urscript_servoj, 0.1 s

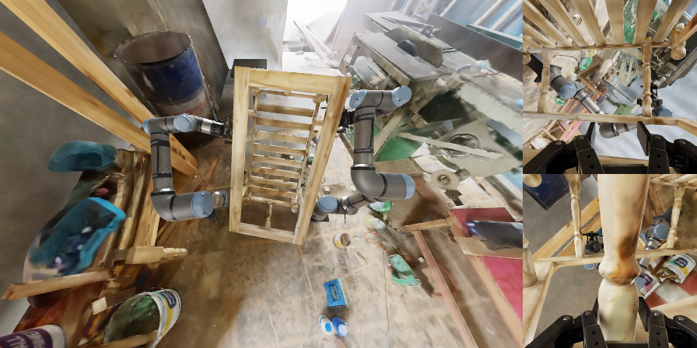R joints -91 -86 -66 -181 162 -22, 292 -344 837, -24 96 -14, -62 -27 -74, 51. L joints -80 -67 -90 -153 21 3, 274 118 761, -6 -96 -27, 61 -25 75, 57. Camera -329 -19 1390, 49 2 -87, 3 -100 -1
servoj([-1.5940, -1.4974, -1.1476, -3.1515, 2.8327, -0.3867]) # right
rq_move(105) # right
servoj([-1.3962, -1.1673, -1.5742, -2.6713, 0.3579, 0.0489]) # left
rq_move(88) # left

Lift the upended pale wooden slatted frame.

rq_move(106) # right
servoj([-1.4115, -1.1598, -1.5845, -2.6733, 0.3472, 0.0445]) # left
